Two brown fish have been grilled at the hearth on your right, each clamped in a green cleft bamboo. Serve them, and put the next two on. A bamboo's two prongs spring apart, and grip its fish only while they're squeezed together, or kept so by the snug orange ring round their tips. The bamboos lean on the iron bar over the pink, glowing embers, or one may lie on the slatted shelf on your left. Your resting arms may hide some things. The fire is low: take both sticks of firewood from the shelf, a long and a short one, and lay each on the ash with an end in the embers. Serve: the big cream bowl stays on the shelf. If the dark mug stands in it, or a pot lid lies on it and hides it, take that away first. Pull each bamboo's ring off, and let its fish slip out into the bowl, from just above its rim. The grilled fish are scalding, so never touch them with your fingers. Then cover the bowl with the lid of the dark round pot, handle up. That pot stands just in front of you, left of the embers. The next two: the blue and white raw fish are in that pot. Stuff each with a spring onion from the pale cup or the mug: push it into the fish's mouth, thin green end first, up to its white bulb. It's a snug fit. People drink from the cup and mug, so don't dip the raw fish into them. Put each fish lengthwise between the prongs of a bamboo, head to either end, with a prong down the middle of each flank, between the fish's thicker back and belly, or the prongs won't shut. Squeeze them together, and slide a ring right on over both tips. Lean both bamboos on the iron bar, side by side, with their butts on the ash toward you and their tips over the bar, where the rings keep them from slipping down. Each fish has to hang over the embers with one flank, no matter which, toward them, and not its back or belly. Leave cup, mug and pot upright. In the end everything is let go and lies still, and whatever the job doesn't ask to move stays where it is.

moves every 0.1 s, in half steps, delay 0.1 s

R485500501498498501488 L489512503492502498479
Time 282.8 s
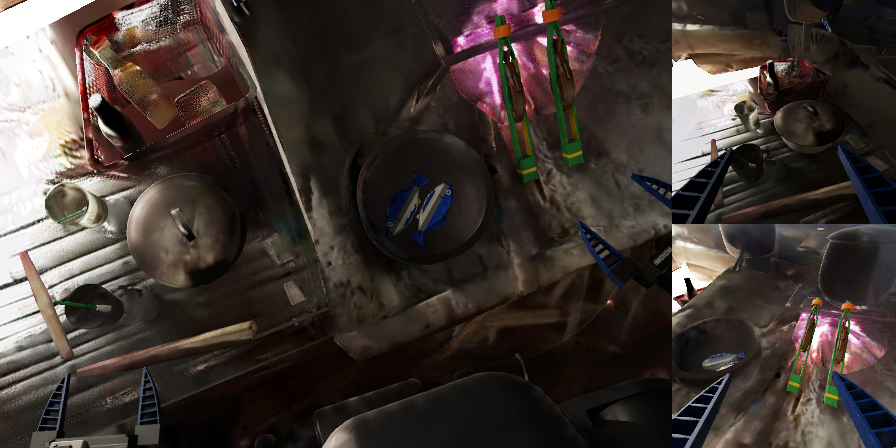C578 R596701300438530573576498565102e604680193 L421705240494529595600500506102e470669130

R469500501497498503489 L475524508484502496479
R436498503495496505483 L453544517470506495467
R413498504490494506488e507482479 L437562524459510490477
R388496504490490508482e512480482 L420576532453510491466e296446537
R373502498486488509488 L409584536451506490477e306452572
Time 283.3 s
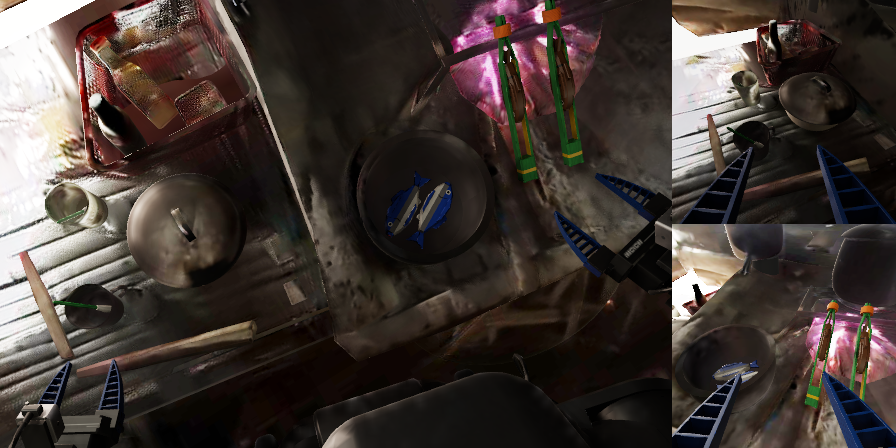C578 R582700301436531570574504567078e603679191 L409717243501552585600493504056e445664131

R366498501487488509492 L407586537457496492488
R366494502487488509500 L405586537461486493500
R363490504489488510500e511510530 L407588537471472493500
R361488505489486510500e513514540 L401582542479460495500
R362492502487486511500 L417578536485458494500
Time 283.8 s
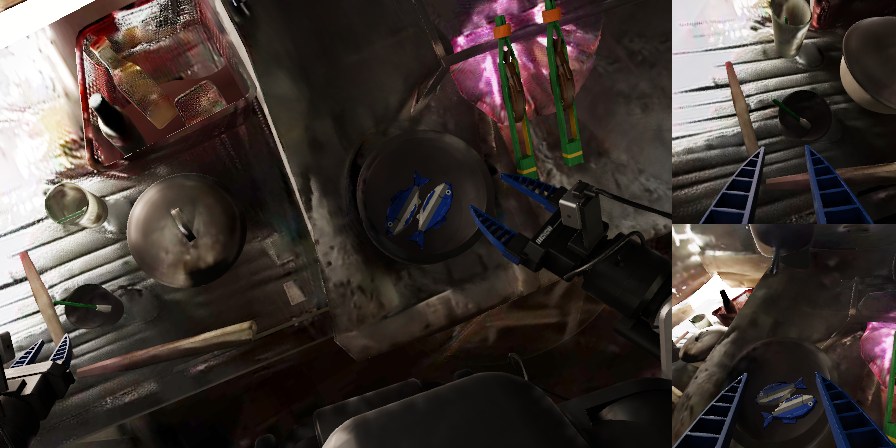C578 R550701303428535560568520571068e604681195 L384740252496579562596487524039e414661151

R361488503489488512500 L426566535490460498500
R361488503489488512500 L449550525492472498500
R361486503491486512500 L466530521496482499500
R361486503491488512500e456540578 L483514512498490500500
R361488503487488511500e452534581 L499506504
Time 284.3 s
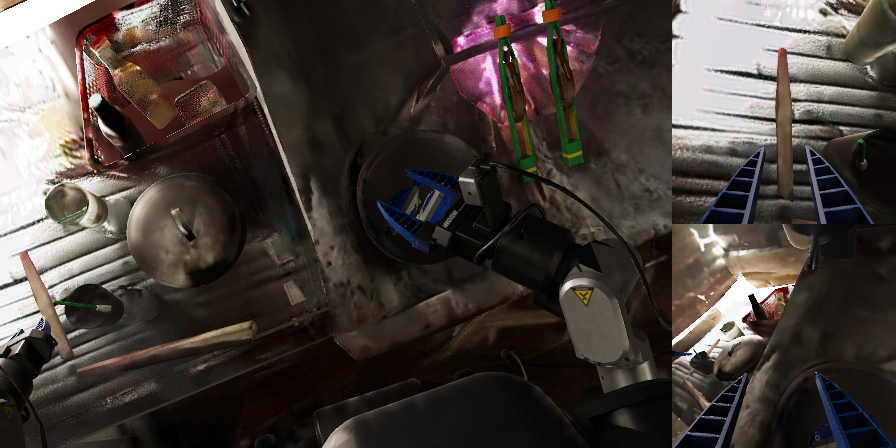C578 R516700304420535549560534573068e597690210 L369754257482583552586488550039e412672166

R362488502487486511500
R363488504489488512500
R378490503489490512500
R393492501489490510500e461506567
R426494501492494506500e490496559
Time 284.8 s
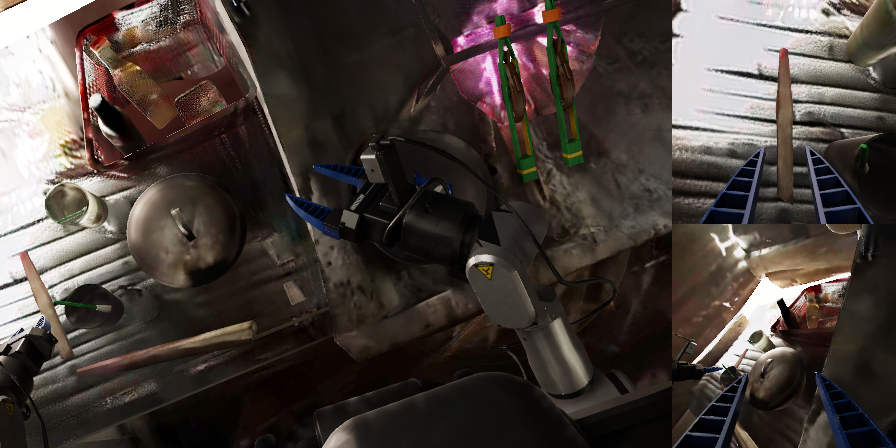C578 R485699305413532538550548573068e582697227 L369754258481583552586488550039e412672167

R449498500498494501500
R473500500
R490498500e503498511
Re507498506
hold
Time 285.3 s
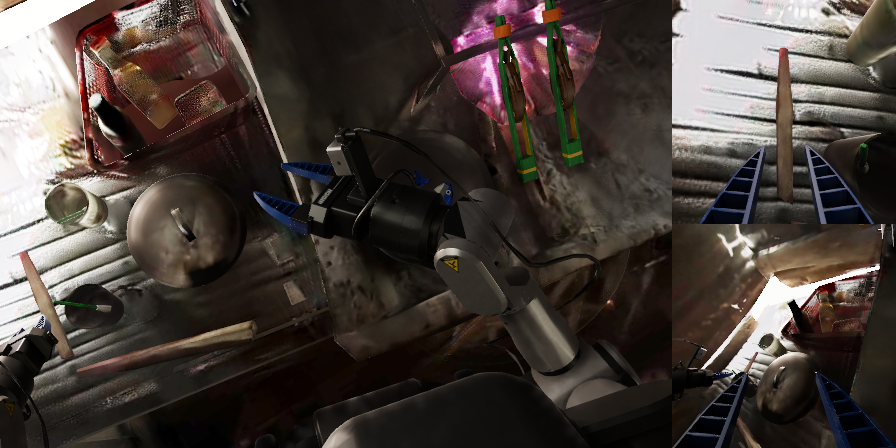C578 R476698306412531535547551573068e580697235 L369754258481584552586488550039e412673167

hold
hold
L496510509
L492520517500502500500
L487532528
L483542535500502500500
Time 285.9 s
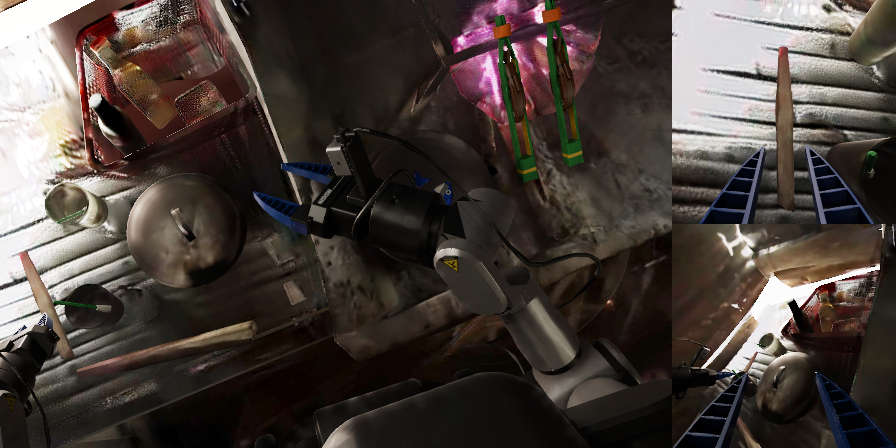C578 R476698306412531535547550573068e580697235 L368757259482584552586488550039e412674170

L487544536
L488540534
L491532527
L492524523
L495512513502500500462
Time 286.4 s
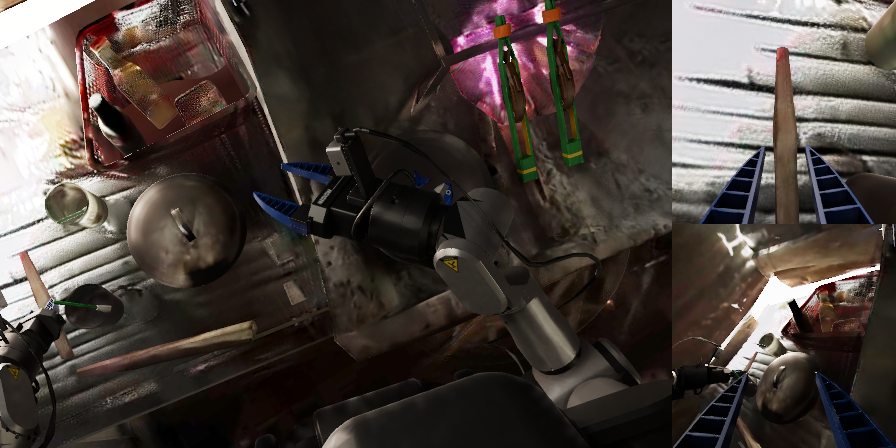C578 R476698306412531535547550573068e580697235 L365768266483584551587488549039e413679182

L498502508502500500462
L498498501500500500476
L498498501500500500479
L498498501500500500478
L498498501500500500479
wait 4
L500482500
L500466500
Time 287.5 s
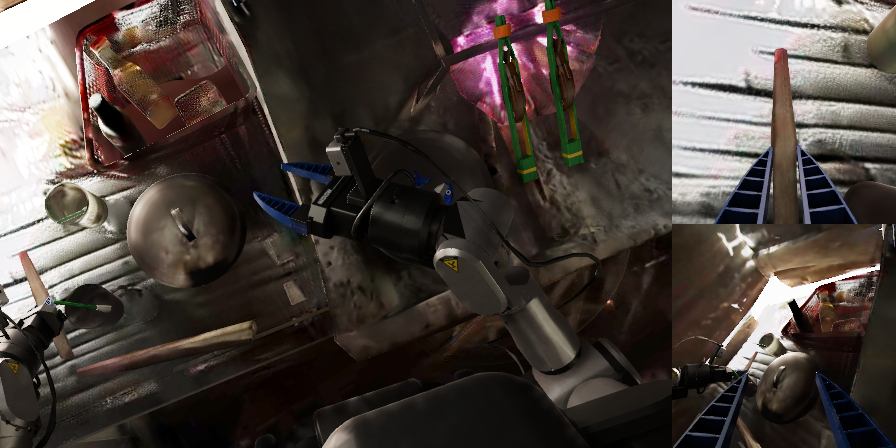C578 R476698306412531535547550573068e580697235 L365768268483584552586488549023e413679184

L501432502
L505406503502500500490
L517382514508502500490
L531376516511502497490
L547378526516504494490
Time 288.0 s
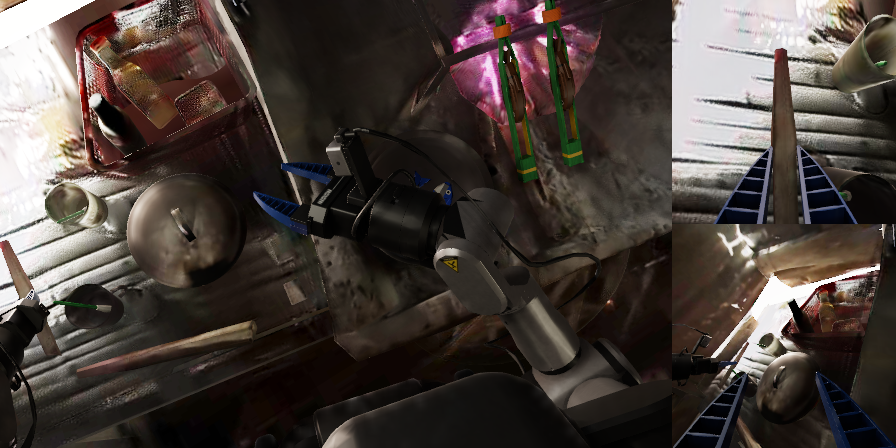C578 R476698306412531535547550573068e580697235 L368746270484582554586485548023e409672175

L558384533518504492490
L578404544523504491490
L592418553528506488490
L605438558530506485490
L608446563532506485490e539554501
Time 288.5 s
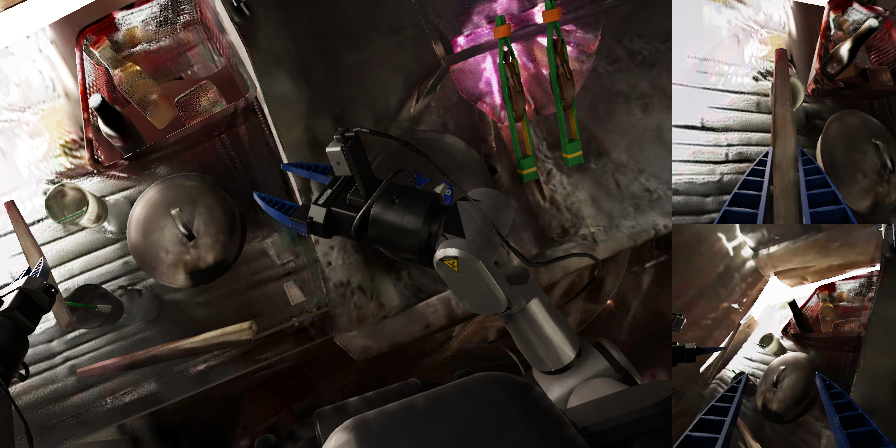C578 R476698306412531535547550573068e580697235 L387720281494571571586468540023e409670168

L612450564533506483490e547562509
L612444566533504483490
L612444566533506483490
L615446567535508484490
L614448567535506484490
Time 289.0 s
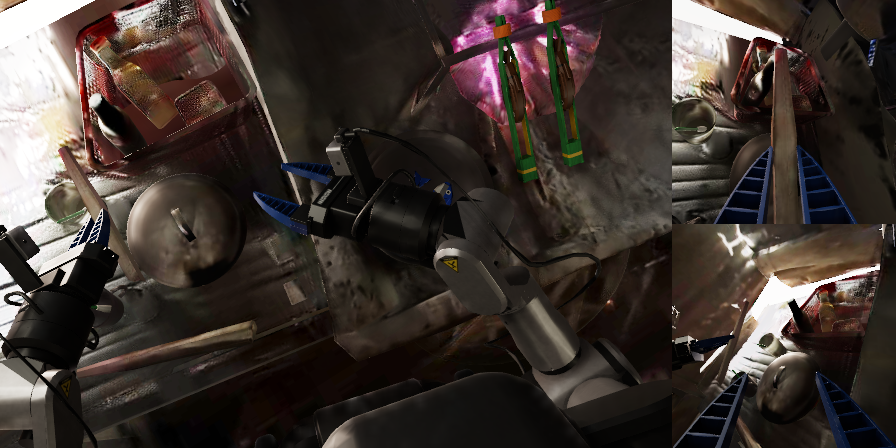C578 R476698306412531535547550573068e580697235 L415707298506547588581446523023e421683171

L614446565533506483490
L614444565533506483490
L614444565533506483490e587552550
L605464558530506485490e580540544
L596482554529504484490
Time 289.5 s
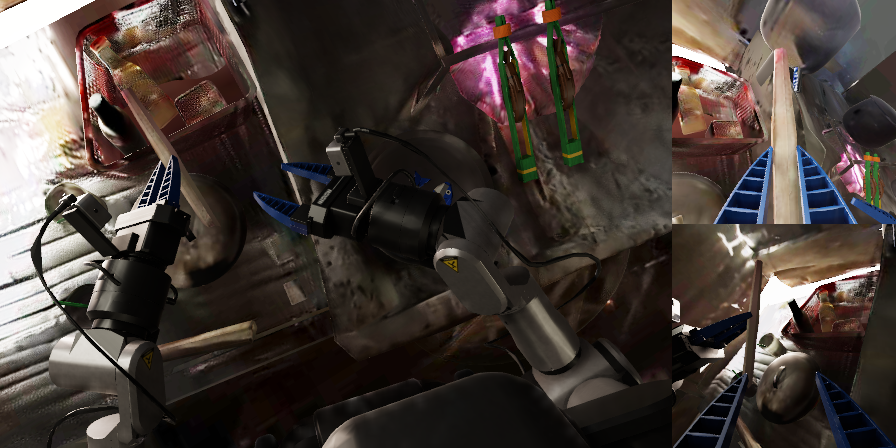C578 R476698306412531535547550573068e580697235 L444694314515517597573432500023e437696181

L569500539519504488490
L547504526512504493490
L520504511505500497490
L509500504
L500498500
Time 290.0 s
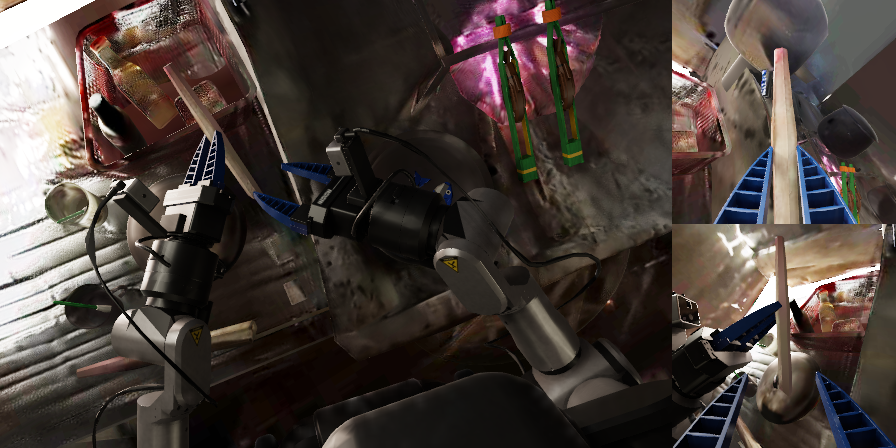C578 R476698306412531535547550573068e580697235 L457693322518504598568428490023e445699187

hold
hold
R491504504
R480506507
R469510511e497494530
R460512513e499492539
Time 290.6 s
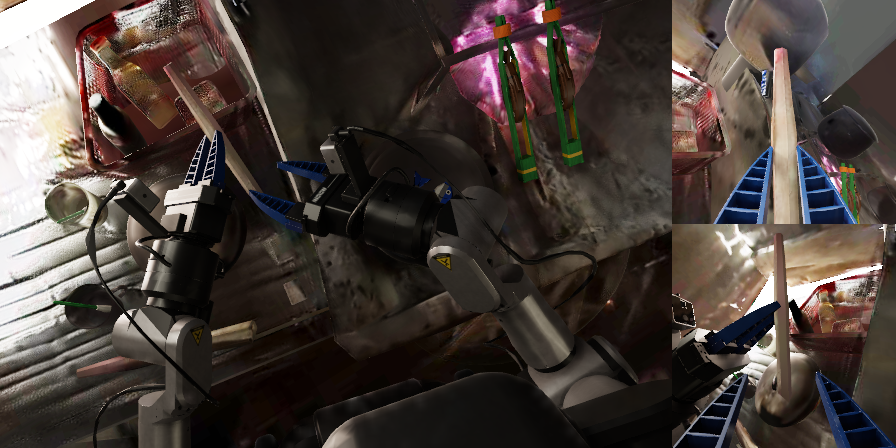C578 R473699307412531535547551573068e579697237 L457693322518504598568428490023e445699187

R459516515
R459514515
R464510512
R471508509e499492531
R485504504500500502460e510492525
